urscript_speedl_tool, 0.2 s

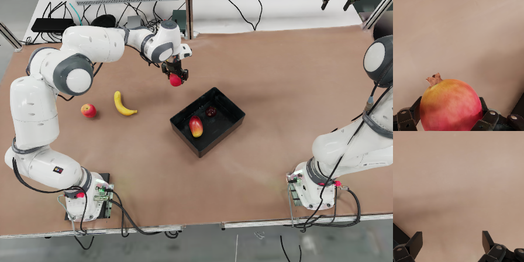R 560 604 852, -2 100 -5, 100 1 -2, 84. L -124 959 780, -1 100 0, 93 1 -38, 74. Camera 1076, -1 90 44, 100 1 0

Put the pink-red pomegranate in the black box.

speedl(in_tool([0.000, 0.000, 0.000, 0.00, 0.00, 0.00]), a=5) # right
rq_move(2) # right
speedl(in_tool([-0.118, 0.231, -0.075, 0.00, 0.00, -0.82]), a=5) # left
rq_move(154) # left
